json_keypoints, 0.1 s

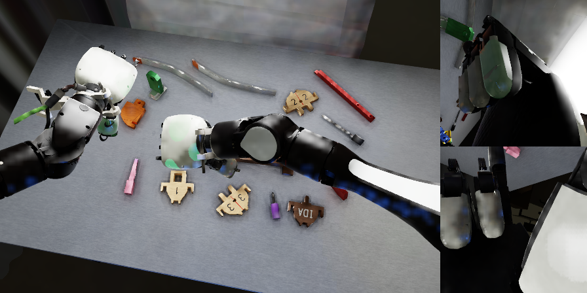R 396 87 104, -22 -4 -97, -19 -98 9, 83, tips 36 129 69, 39 22 82, 24 77 -1, 40 74 -13, 55 71 -26. L 486 279 137, 17 -6 -98, 98 -11 18, 88, tips 14 -131 84, 17 -19 93, 15 -74 13, 32 -73 3, 49 -72 -7. Camera 152 16 750, 40 6 -92, 14 -99 0
{"right": {"points": [422.4, 91.9, 220.8, 405.9, 137.2, 99.4, 386.3, 36.5, 108.2], "thumb": [35.9, 129.3, 69.4], "index": [39.0, 21.9, 82.0], "middle": [23.8, 77.0, -0.6], "ring": [39.6, 74.1, -13.4], "little": [54.8, 71.2, -26.0]}, "left": {"points": [465.9, 285.7, 255.2, 539.2, 273.0, 146.6, 433.4, 284.6, 127.6], "thumb": [13.7, -131.0, 83.9], "index": [17.4, -18.6, 93.4], "middle": [15.5, -73.6, 13.5], "ring": [32.0, -73.4, 2.8], "little": [49.1, -72.4, -6.8]}}

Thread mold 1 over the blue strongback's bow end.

{"right": {"points": [390.4, 125.2, 203.5, 376.6, 177.2, 83.0, 372.4, 67.6, 86.2]}, "left": {"points": [465.2, 299.6, 255.4, 541.7, 289.3, 147.4, 430.4, 301.2, 127.3], "thumb": [13.7, -131.1, 83.9], "index": [17.4, -18.4, 93.4]}}
